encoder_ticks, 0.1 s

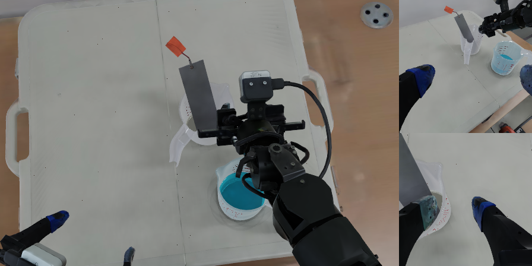R joints 25 8 -28 54 28 -15 -20, 425 -100 81, 76 7 -64, 1 -100 -9, 37. L joints 47 -32 -9 119 -23 -24 -5, 210 124 225, 78 -56 -28, -57 -82 6, 93. Camera 58 12 913, 37 -4 -93, -12 -99 0
2328,2136,1728,2666,2371,1878,1825,37,2588,1688,1949,3403,1784,1770,1993,93

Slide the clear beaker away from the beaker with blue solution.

2334,2137,1715,2662,2388,1879,1836,36,2588,1688,1949,3403,1784,1770,1993,93
